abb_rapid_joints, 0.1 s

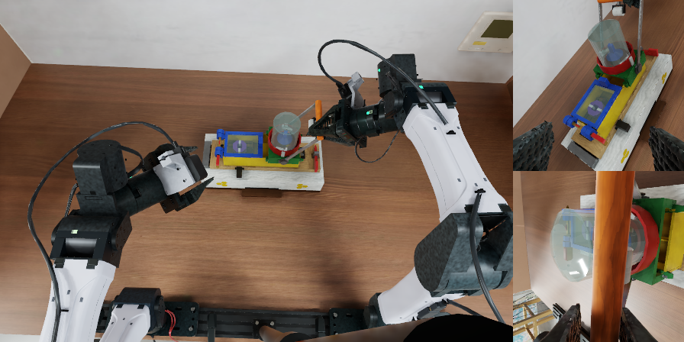R joints 4 99 91 -63 -46 15, 369 -100 245, 18 73 -66, 4 -67 -74, 22. L joints 0 47 48 -33 42 49, 252 138 286, 64 -66 -39, -77 -50 -40, 60. Camera -32 33 836, 45 0 -89, 3 -100 2
T_ROB_R: MoveAbsJ [4.3,99.4,91.4,-62.5,-46.1,14.7], vmax, fine, tool0;
T_ROB_R: g_MoveTo 22.3;
T_ROB_L: MoveAbsJ [0.0,47.1,47.5,-32.8,41.8,48.7], vmax, fine, tool0;
T_ROB_L: g_MoveTo 60.0;

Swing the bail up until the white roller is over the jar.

T_ROB_R: MoveAbsJ [9.9,100.8,98.1,-65.2,-36.6,21.2], vmax, fine, tool0;
T_ROB_R: g_MoveTo 23.2;
T_ROB_L: g_MoveTo 60.2;
